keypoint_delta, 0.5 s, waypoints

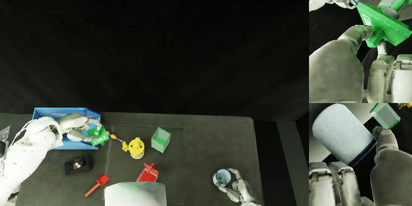R 339 1245 256, -64 58 50, -68 -13 -72, 72, tips -63 -53 199, -64 -141 198, -28 -80 96, -7 -84 89, 10 -90 78. L -226 1008 391, 68 71 -18, 26 0 97, 17, tips -41 81 192, -41 107 192, -26 77 97, -6 78 93, 13 85 83. Camera 1311, 1 88 47, 100 -1 0

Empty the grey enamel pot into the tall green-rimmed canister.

R472426564484520464530539470t500500500i500500500 L500500500496500483504500516t500500500i500500500r500500500
